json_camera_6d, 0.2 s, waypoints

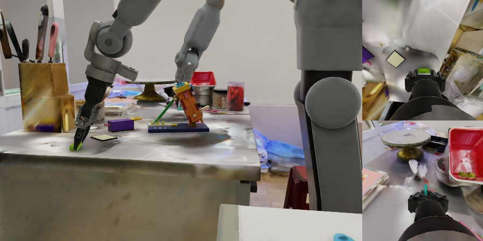R -11 -72 1688, -11 63 77, 99 -3 16, 13. L -273 62 910, -34 93 15, 4 17 -98, 49. Camera 236, 0 -98 -18
{"right": {"position": [-0.011, -0.072, 1.688], "rotation": [-0.125, -0.773, 0.622, 0.986, -0.029, 0.163], "gripper": 0.013}, "left": {"position": [-0.273, 0.062, 0.910], "rotation": [0.941, 0.326, 0.094, 0.039, 0.172, -0.984], "gripper": 0.049}}

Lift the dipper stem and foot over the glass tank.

{"right": {"position": [-0.013, -0.074, 1.688], "rotation": [-0.125, -0.773, 0.622, 0.986, -0.029, 0.163], "gripper": 0.000}, "left": {"position": [-0.273, 0.061, 0.911], "rotation": [0.941, 0.326, 0.094, 0.039, 0.172, -0.984], "gripper": 0.008}}
